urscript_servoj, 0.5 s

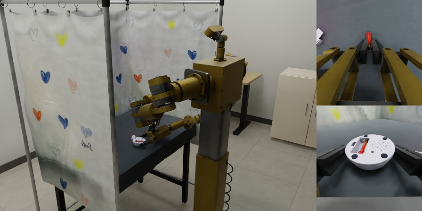R joints 112 -107 -116 -47 45 6 -51, 392 201 19, 58 75 -32, 79 -61 -1, 85. L joints 24 99 0 -76 -41 87 -85, 430 3 21, 40 -12 -91, -30 -95 0, 9. Camera -675 1445 875, 55 -76 -34, -81 -59 0
servoj([1.9632, -1.8597, -2.0301, -0.8213, 0.7931, 0.1133, -0.8985]) # right
rq_move(16) # right
servoj([0.4275, 1.7237, -0.0028, -1.3313, -0.7186, 1.5170, -1.4761]) # left
rq_move(230) # left

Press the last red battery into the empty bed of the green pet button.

servoj([1.9548, -1.8689, -2.0069, -0.8211, 0.7763, 0.1142, -0.9092]) # right
rq_move(130) # right
servoj([0.3712, 1.7279, -0.0546, -1.3786, -0.7623, 1.5935, -1.4716]) # left
rq_move(245) # left
